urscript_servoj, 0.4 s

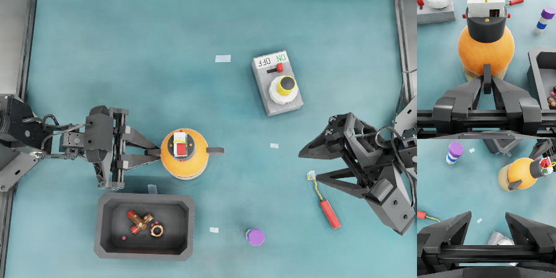R joints 19 -29 53 -21 20 -21, -72 -158 173, -9 67 -74, 59 64 50, 54. L joints -8 2 71 -11 -46 2, -32 132 65, -2 -88 -48, -100 0 4, 10. Camera -151 35 781, 20 -2 -98, 0 -100 2
servoj([0.3381, -0.5096, 0.9271, -0.3692, 0.3406, -0.3741]) # right
rq_move(50) # right
servoj([-0.1468, 0.0409, 1.2391, -0.1842, -0.8056, 0.0361]) # left
rq_move(218) # left

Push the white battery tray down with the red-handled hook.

servoj([0.4889, -0.4511, 0.8861, -0.4027, 0.5407, -0.5004]) # right
rq_move(255) # left
